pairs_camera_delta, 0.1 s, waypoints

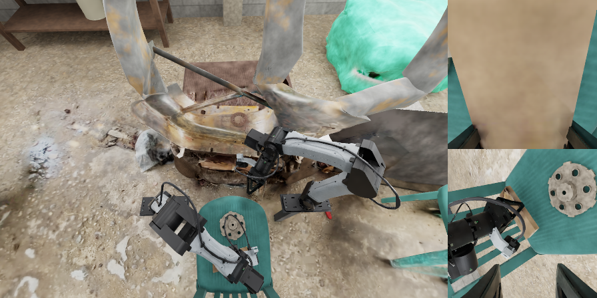R 103 152 715, -39 87 31, 39 -15 91, 41. L 29 456 771, -2 45 89, 23 87 -43, 56. Camera 1362, -1 -46 -89

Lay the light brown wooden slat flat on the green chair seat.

R: position x=+1 y=+1 z=+0 rotation rx=+0.1 ry=-0.1 rz=+0.0 grip=-1 | L: position x=+14 y=+41 z=-3 rotation rx=-0.6 ry=+3.4 rz=+4.4 grip=-41
